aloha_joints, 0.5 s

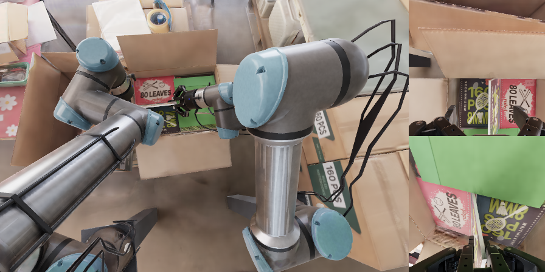R joints 96 -40 121 -196 -51 -83, 524 58 326, 24 66 -71, -94 -1 -34, 16. L joints 61 -77 124 -140 -88 60, 482 201 451, 5 1 -100, 100 2 5, 88. Camera 168 46 1150, 23 -13 -97, -15 -98 10
[1.063, -1.342, 2.170, -2.437, -1.538, 1.045, 1.00, 1.683, -0.697, 2.118, -3.415, -0.884, -1.448, 0.18]

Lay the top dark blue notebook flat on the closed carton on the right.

[1.088, -1.392, 2.162, -2.385, -1.541, 1.070, 1.00, 1.681, -0.716, 2.100, -3.380, -0.884, -1.451, 0.00]
